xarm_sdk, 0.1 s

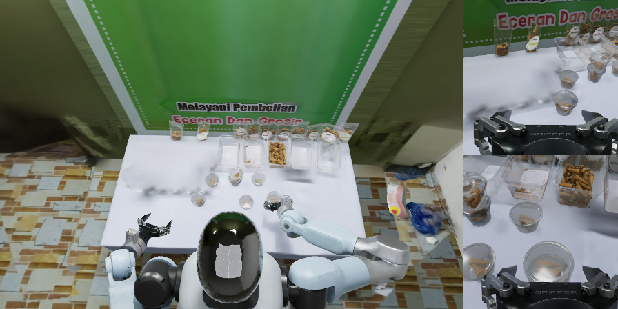R 447 -197 103, 62 12 -77, 20 -98 1, 97. L 297 328 245, 78 -23 -59, -27 -96 1, 104. Camera -86 -18 1441, 51 3 -86, 3 -100 -2
right.set_servo_cartesian([446.5, -196.7, 103.5, 179.4, -39.3, 11.7])
right.set_gripper_position(796)
left.set_servo_cartesian([296.9, 327.7, 245.2, 178.6, -53.9, -14.7])
left.set_gripper_position(850)

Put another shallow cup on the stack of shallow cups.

right.set_servo_cartesian([460.3, -184.0, 135.2, 179.8, -39.8, 12.9])
right.set_gripper_position(808)
